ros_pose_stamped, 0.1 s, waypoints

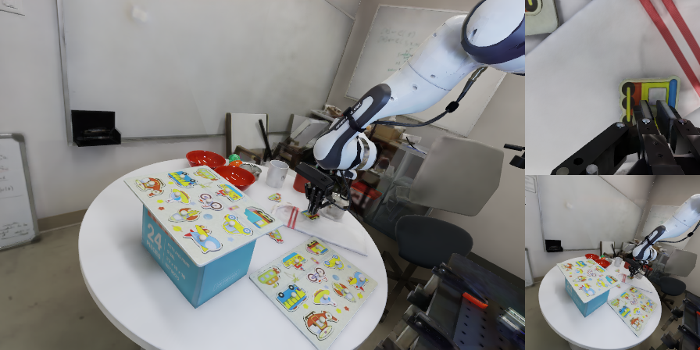R 585 -258 33, 0 -1 -100, 99 -13 0, 12. Camera 254 499 485, 56 -72 -42, -69 -68 24
pose: {position: {x: 0.5846, y: -0.2576, z: 0.0333}, orientation: {x: 0.751, y: 0.660, z: -0.002, w: 0.004}}
gripper: {position: 0.0116}

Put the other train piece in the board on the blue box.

pose: {position: {x: 0.5797, y: -0.2480, z: 0.0656}, orientation: {x: 0.751, y: 0.660, z: -0.003, w: -0.002}}
gripper: {position: 0.0005}
